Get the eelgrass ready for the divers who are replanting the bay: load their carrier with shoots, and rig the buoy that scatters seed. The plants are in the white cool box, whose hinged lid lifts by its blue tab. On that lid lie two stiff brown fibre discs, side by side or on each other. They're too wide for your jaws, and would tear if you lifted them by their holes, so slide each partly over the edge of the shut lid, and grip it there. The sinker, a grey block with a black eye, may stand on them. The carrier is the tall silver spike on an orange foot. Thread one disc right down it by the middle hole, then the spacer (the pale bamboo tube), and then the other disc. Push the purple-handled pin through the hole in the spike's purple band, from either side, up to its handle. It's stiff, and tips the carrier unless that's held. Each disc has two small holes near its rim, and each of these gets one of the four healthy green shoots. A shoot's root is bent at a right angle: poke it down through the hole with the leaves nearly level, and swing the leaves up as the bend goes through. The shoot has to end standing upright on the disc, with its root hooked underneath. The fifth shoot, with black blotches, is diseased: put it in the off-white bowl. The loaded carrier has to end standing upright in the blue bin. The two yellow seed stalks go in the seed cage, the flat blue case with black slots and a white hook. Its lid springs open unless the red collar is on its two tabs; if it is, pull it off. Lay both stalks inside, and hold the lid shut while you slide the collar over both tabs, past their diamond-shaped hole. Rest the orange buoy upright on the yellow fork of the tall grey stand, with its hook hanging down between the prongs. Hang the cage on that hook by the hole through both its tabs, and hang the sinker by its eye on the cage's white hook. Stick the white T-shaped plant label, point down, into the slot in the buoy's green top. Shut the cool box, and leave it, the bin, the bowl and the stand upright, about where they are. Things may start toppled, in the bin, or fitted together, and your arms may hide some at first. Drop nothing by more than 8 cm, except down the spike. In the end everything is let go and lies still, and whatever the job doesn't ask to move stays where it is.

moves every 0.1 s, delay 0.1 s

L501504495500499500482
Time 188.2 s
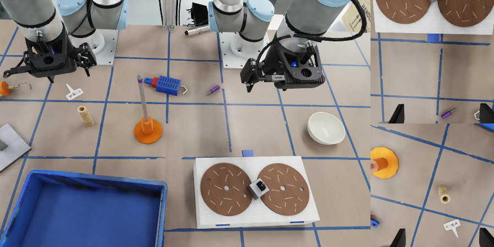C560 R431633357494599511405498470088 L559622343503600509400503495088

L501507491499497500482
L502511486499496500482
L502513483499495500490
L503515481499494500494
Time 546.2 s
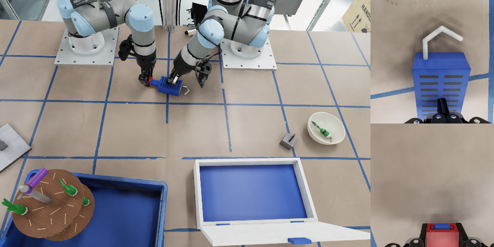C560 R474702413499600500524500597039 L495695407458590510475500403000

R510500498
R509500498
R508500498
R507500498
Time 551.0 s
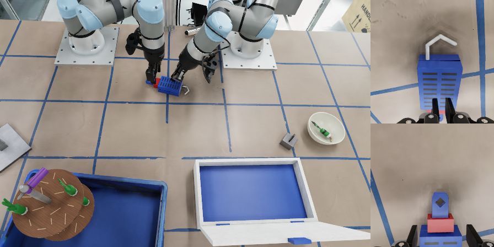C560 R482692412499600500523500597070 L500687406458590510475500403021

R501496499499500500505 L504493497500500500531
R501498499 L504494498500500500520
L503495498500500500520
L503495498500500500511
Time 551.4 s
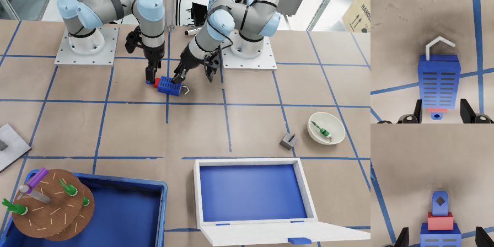C560 R482691412499600499523501597082 L501685406458590511475500403053

L503495498
L503495498
L503495498
L503496498
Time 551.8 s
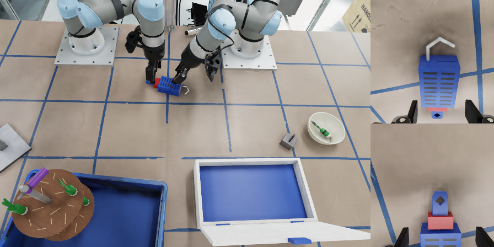C560 R482691412499600499523501597082 L502685406458590511475500403060

L502497498
L501497498
L501498498
L501498498
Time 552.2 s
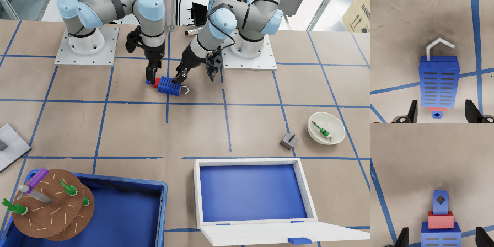C560 R482691411499600499523501597082 L502684406458590511475500403060

L500498498
L500499498
L500499498
L500499498
L500499498
L500499498
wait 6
L501499498499501500500
L501497489496502500500
L503493474493505500500
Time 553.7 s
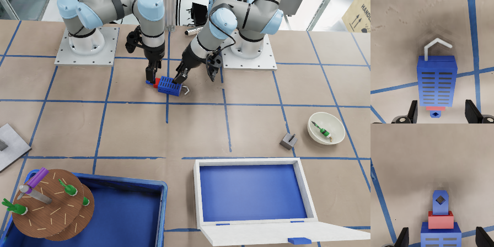C560 R482691412499600499523501597082 L502684405458590510475500403060

L505488456488508499500
L508483437483512498500
L512478418478515497500
L516472402473518495500
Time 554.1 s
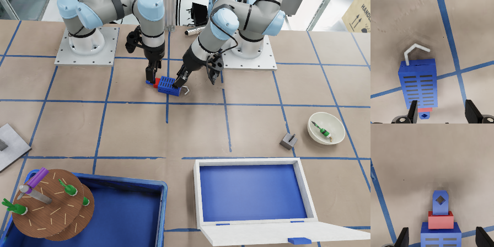C560 R482691412499600499523501597082 L503681396459591505469491405060

L521467387470521493500
L528462375467524491500
L523469401474519492500
L529466394472520490500
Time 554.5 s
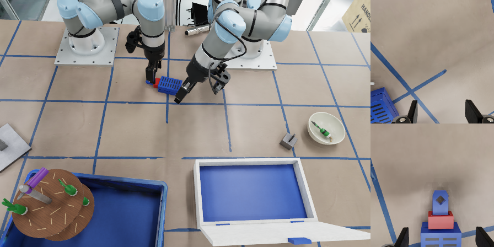C560 R482691412499600499523501597082 L507674370463592490453472416060

L535462388471521487500
L544455374467523484500
L537463398474518486500
L544459392473519483500
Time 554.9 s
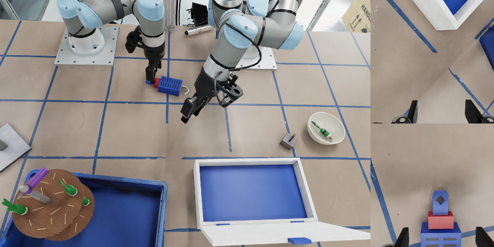C560 R482691412499600499523501597082 L514665344468591473437458435060

L551455389472519480500
L542464412478515483500
L550459405476517480500
L556455402476517477500
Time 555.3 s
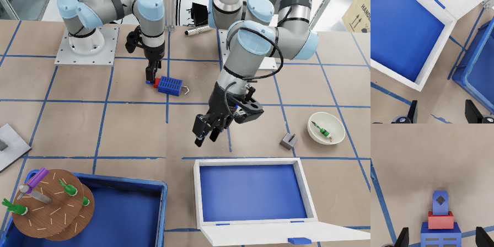C560 R482691412499600499523501597082 L525655319475587458422456455060

L565450395474518473500
L553459417480514478500
L557458418480513477500
L559458422481512476500
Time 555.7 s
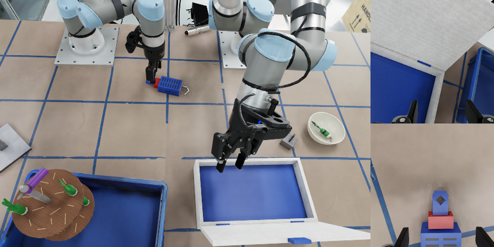C560 R482691412499600499523501597082 L538644296484581444410465475060

L564456422482512474500
L565456425482512473500
L562458432484510474500
L555463443487508477500
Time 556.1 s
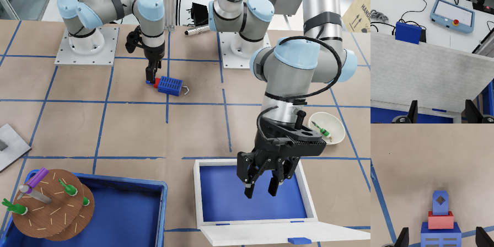C560 R482691412499600499523501597082 L552634277493574433402481489060

L546470455490506481500
L534479468493504486500
L522487480496503491500
L513493488497502495500
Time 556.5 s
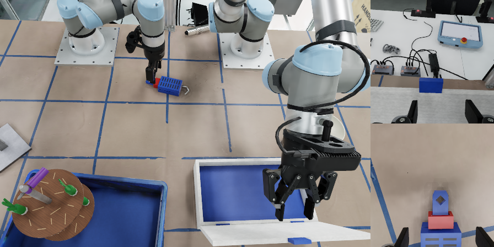C560 R482691412499600499523501597082 L563627265501567426400497496060

L507496494499501497500
L503498497
L501499499
hold
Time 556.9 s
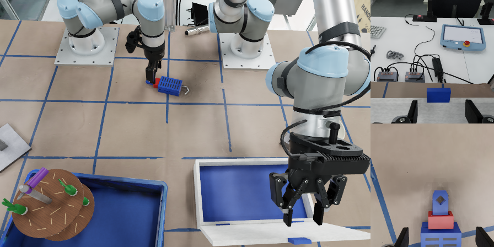C560 R482691412499600499523501597082 L565625263502566425400500497060

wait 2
R506501499499500496500
R512502497498500492500
R517502496498500488500
R521503495497500485500
R523503495497500484500
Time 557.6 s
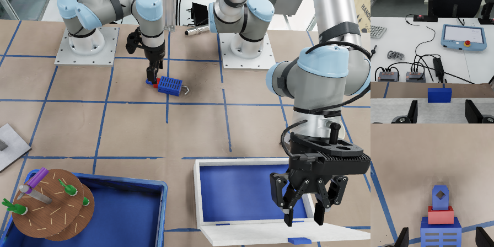C560 R484691411504600498524501597082 L566625263502566425400500497060

R524503495496500483500
R522507495497500486500 L500504495
R520512496497500488500 L501508491
R517514496498499490500 L501510488
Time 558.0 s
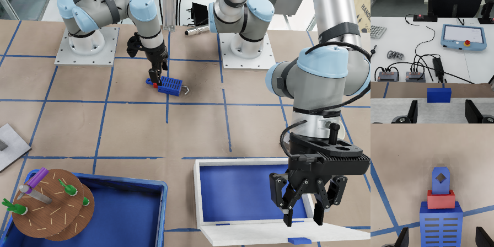C560 R490692410518598495524501597082 L565626263502566425400500497060

R513518497498499493500 L501512485
R510520498499499496500 L501513484
R508522498 L501513484
R506522499 L501512485
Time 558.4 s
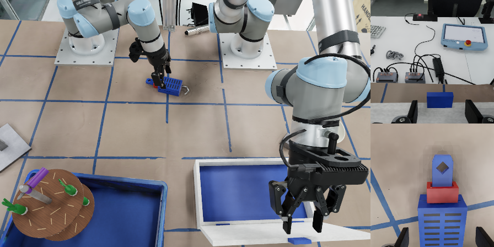C560 R493696409524597493524501597082 L566629260502566425400500497060

R505521500 L501511486
R505519500 L501510488
R504517500 L501509489
R503513500 L501507492
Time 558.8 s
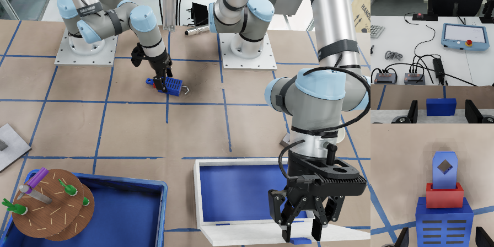C560 R495701408525597493523501597082 L566631256502566425400500497060

R502509500 L500504494
R501505500500501500460 L500502497499500500460
R500503501500501500460 L500501498499500500460
R500502501500500500460 L500500499499500500460
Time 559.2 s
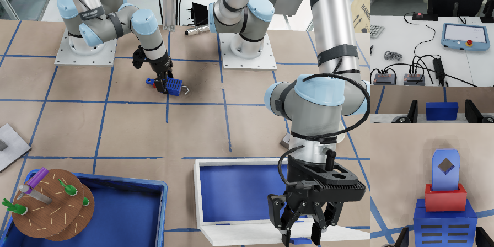C560 R496703408525597493523501597082 L566633255502566425400500497060

hold
R499501501500500500460 L500501500500500500460
R499501501500500500460 L500501500500500501463
R499501501500500500460 L500501500500500501463
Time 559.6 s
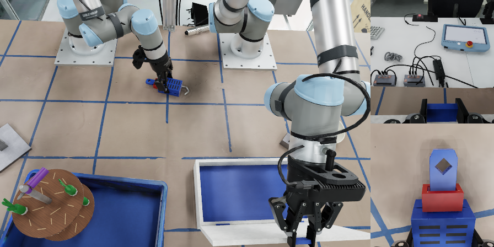C560 R496703408525597493524501597063 L566633255502566425400500497037

R499501501500500500460 L500501500500500501463
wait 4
R499496501 L500500506
R499491501 L500499512499500500490
R499487501 L499498517
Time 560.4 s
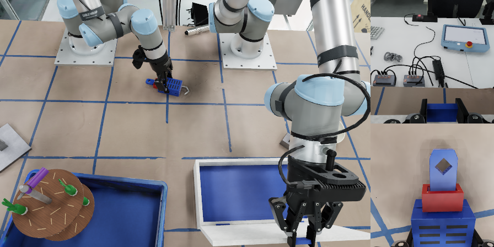C560 R496703408525597493524501597063 L566632255502565424400500497037

R500482500 L499497522498500500490
R500480499 L499497524
R500480499 L499497524498500500490
R500479499 L499498525
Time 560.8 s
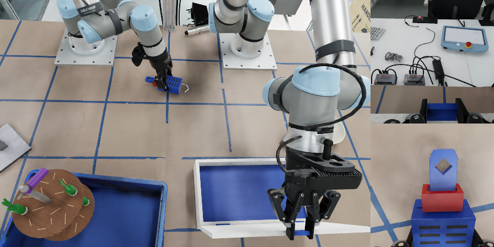C560 R495699408525597493524501597063 L566631259502564423400500497037

R500479499 L499498525498500500490
R500479500 L499499524
R500479500 L499499525498500500490
R500478500 L499500525
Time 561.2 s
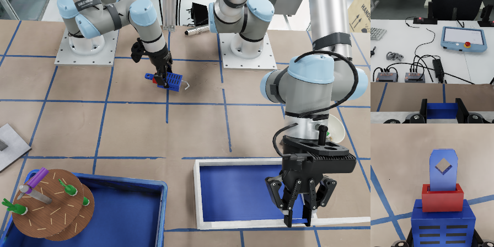C560 R495694408525597493524501597063 L565631265502563422400500497037

R501479500 L499500525498500500490
R501484500 L499501525497500500490
R501489500 L499501525
R500493500 L499502524
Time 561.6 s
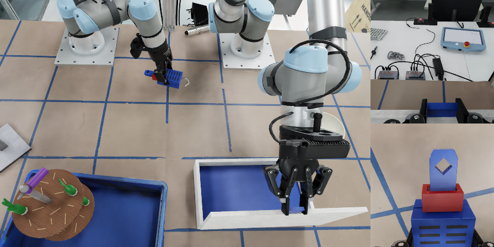C560 R495690408525597493524501597063 L565631270503561421400500497037

R500496500 L499502525498500500490
L499503525498500500490
L499503524
L499504524497500500490
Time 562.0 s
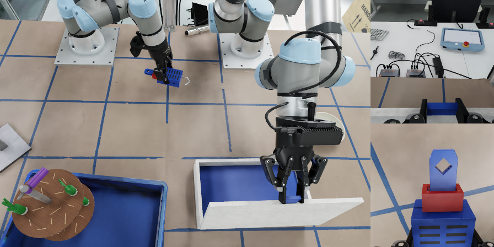C560 R495688408525597493524501597063 L565631276503560420400500497037

L499505524
L499505524
L499506524497500500490
L499506524
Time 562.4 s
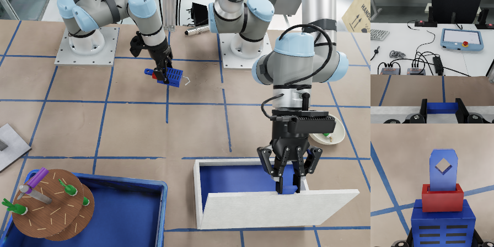C560 R495688408525597493524501597063 L565632282503558418400500497037

L499507524
L499507524498500500490
L499508524497500500490
L499508523
